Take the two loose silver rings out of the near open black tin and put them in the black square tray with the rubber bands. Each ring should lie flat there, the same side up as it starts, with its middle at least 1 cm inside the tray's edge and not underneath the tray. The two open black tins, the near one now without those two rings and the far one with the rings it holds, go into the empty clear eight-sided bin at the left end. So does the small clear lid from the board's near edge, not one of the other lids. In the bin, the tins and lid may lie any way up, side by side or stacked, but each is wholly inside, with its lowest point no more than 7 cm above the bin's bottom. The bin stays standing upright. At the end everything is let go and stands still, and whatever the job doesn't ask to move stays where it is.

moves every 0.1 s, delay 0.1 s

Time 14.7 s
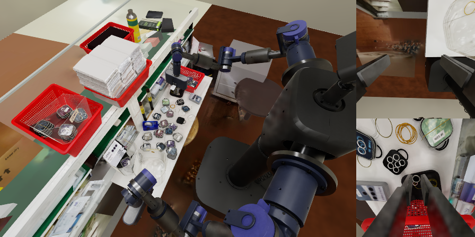C558 R495744458497600500411497545015e577697474 L460729272500600501541499591090e509717245

R496517520501485501500
R499528508e508510495
R501525502e506510491
R500516499
R500507500500500500514
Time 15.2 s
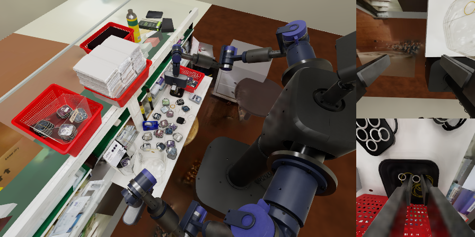C558 R494753465496600501404495528015e580698478 L460729272500600501541499591090e509717245

R500502500500500500508
hold
hold
hold
hold
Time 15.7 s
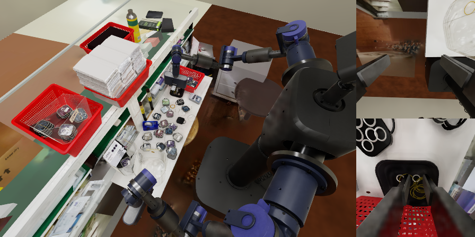C558 R494754465495600501404495528023e579698478 L460729272500600501541499591090e508716246

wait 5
R500486500 L498487502500501500500
R500473500 L495473504500503500500
R509458496500500500504 L493458516500506500500
R520448493 L493449526500507500500
R537458487500500500516 L497458544500508500490
R550470481500500500515 L502472557500508500490
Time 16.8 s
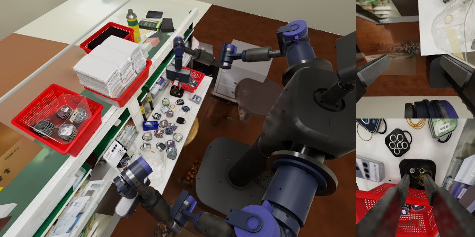C558 R500736463496600501404496528031e579697479 L458712280500600501548500587087e496708258

R557479481500500500518 L507485563500508500500e496482539
R558481483500500500514e525519498 L510493565500507500500e501486534
R561485493500500500519e528518503 L514497564502511501500
R562487502500500500515 L518497564504514501500
R559492516500500500523 L523498562507519502500
